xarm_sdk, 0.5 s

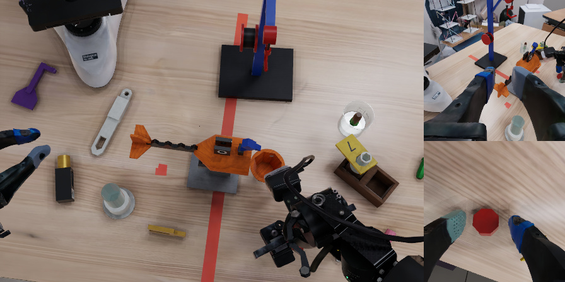R 204 -136 17, 1 1 -100, 54 -84 0, 48. L 239 217 270, 64 -76 -10, -76 -64 0, 17. Camera 56 -18 910, 31 4 -95, 12 -99 0
right.set_servo_cartesian([204.4, -136.0, 17.3, 180.0, -0.7, 32.6])
right.set_gripper_position(436)
left.set_servo_cartesian([239.4, 217.3, 269.6, 178.3, -84.1, -48.2])
left.set_gripper_position(157)

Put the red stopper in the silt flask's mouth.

right.set_servo_cartesian([203.3, -135.8, 16.7, 180.0, -0.7, 33.2])
right.set_gripper_position(0)
left.set_servo_cartesian([239.4, 217.2, 269.9, 178.9, -84.1, -48.7])
left.set_gripper_position(167)
